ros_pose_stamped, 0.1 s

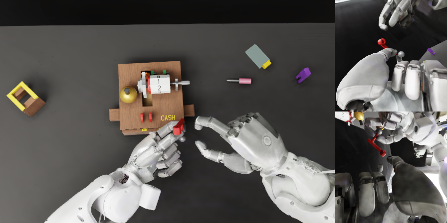R 381 -84 271, 35 81 -47, -83 3 -56, 24, tips -48 -75 195, -44 -106 193, -23 -75 100, -5 -78 94, 15 -85 83. L 409 -54 199, 28 -80 53, 46 -38 -81, 4, tips -36 90 189, -36 101 188, -17 77 102, 2 78 96, 21 80 84. Camera 260 -6 1026, 23 -3 -97, -11 -99 0
right_pose: {position: {x: 0.3807, y: -0.0840, z: 0.2714}, orientation: {x: -0.684, y: 0.516, z: 0.122, w: 0.501}}
right_gripper: {position: 0.0240}
right_thumb: {thumb_x: -0.0483, thumb_y: -0.0754, thumb_z: 0.1945}
right_index: {index_x: -0.0440, index_y: -0.1057, index_z: 0.1931}
right_middle: {middle_x: -0.0233, middle_y: -0.0750, middle_z: 0.0997}
right_ring: {ring_x: -0.0046, ring_y: -0.0782, ring_z: 0.0943}
right_little: {little_x: 0.0150, little_y: -0.0851, little_z: 0.0834}
left_pose: {position: {x: 0.4087, y: -0.0545, z: 0.1995}, orientation: {x: -0.005, y: 0.483, z: -0.831, w: 0.277}}
left_gripper: {position: 0.0039}
left_thumb: {thumb_x: -0.0360, thumb_y: 0.0904, thumb_z: 0.1889}
left_index: {index_x: -0.0363, index_y: 0.1010, index_z: 0.1885}
left_middle: {middle_x: -0.0170, middle_y: 0.0766, middle_z: 0.1021}
left_ring: {ring_x: 0.0019, ring_y: 0.0785, ring_z: 0.0956}
left_little: {little_x: 0.0214, little_y: 0.0802, little_z: 0.0844}

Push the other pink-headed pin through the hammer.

right_pose: {position: {x: 0.3831, y: -0.0847, z: 0.2696}, orientation: {x: -0.686, y: 0.518, z: 0.122, w: 0.496}}
right_gripper: {position: 0.0266}
right_index: {index_x: -0.0440, index_y: -0.1056, index_z: 0.1931}
left_pose: {position: {x: 0.4088, y: -0.0544, z: 0.1992}, orientation: {x: -0.005, y: 0.483, z: -0.831, w: 0.277}}
left_gripper: {position: 0.0000}
left_index: {index_x: -0.0363, index_y: 0.1011, index_z: 0.1886}
left_middle: {middle_x: -0.0169, middle_y: 0.0765, middle_z: 0.1022}
left_little: {little_x: 0.0214, little_y: 0.0802, little_z: 0.0843}
